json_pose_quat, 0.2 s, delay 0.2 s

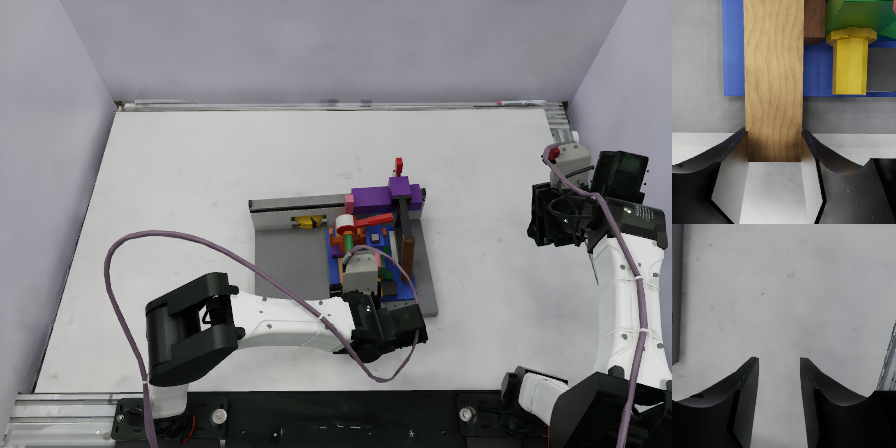R 276 -350 204, 63 12 -77, 19 -98 0, 31. L 178 -23 54, 71 7 -70, 8 -100 -2, 38. Camera -168 9 954, 52 0 -86, -1 -100 0
{"right": {"position": [0.276, -0.350, 0.204], "rotation": [0.034, -0.935, -0.090, -0.340], "gripper": 0.031}, "left": {"position": [0.178, -0.023, 0.054], "rotation": [0.023, -0.921, -0.032, -0.388], "gripper": 0.038}}

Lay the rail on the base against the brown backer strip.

{"right": {"gripper": 0.032}, "left": {"position": [0.186, -0.023, 0.056], "rotation": [0.015, -0.923, -0.035, -0.384], "gripper": 0.000}}
